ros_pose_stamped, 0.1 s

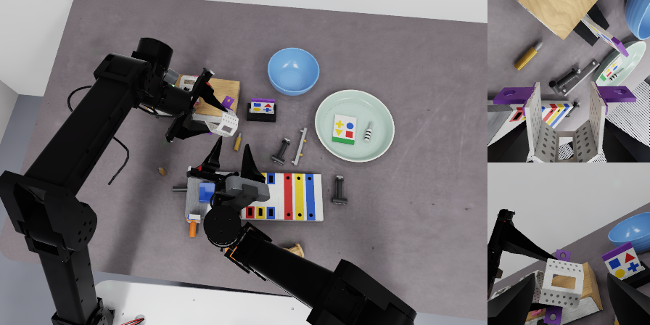R 376 47 149, 100 0 0, 0 -87 -49, 61. L 445 91 126, 3 -74 -67, 65 -50 58, 52. Camera 144 5 763, 31 3 -95, 9 -100 0
right_pose: {position: {x: 0.3762, y: 0.0472, z: 0.1491}, orientation: {x: -0.684, y: 0.181, z: -0.683, w: 0.181}}
right_gripper: {position: 0.0607}
left_pose: {position: {x: 0.4446, y: 0.0912, z: 0.1263}, orientation: {x: 0.856, y: 0.323, z: -0.127, w: 0.385}}
left_gripper: {position: 0.0520}

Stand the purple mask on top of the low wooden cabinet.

right_pose: {position: {x: 0.3762, y: 0.0476, z: 0.1476}, orientation: {x: -0.686, y: 0.178, z: -0.682, w: 0.182}}
right_gripper: {position: 0.0597}
left_pose: {position: {x: 0.4458, y: 0.0818, z: 0.1309}, orientation: {x: 0.830, y: 0.355, z: -0.159, w: 0.400}}
left_gripper: {position: 0.0106}
